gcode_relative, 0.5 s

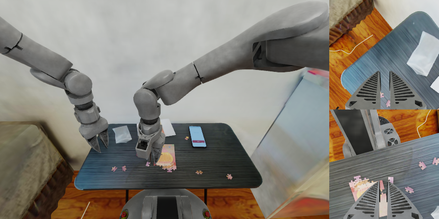R 236 66 39, 1 0 -100, 24 97 0, 19. L 286 305 60, 0 0 -100, 77 -64 0, 24. Base. Camera -112 23 576, 81 -2 -59, -1 -100 1

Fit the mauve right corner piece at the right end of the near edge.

T1 G91 G1 X3.0 Y21.8 Z-16.8 A0.0 B0.3 C-3.6 S19.4
T2 G91 G1 X0.0 Y0.0 Z0.0 A0.0 B0.0 C0.0 S24.0
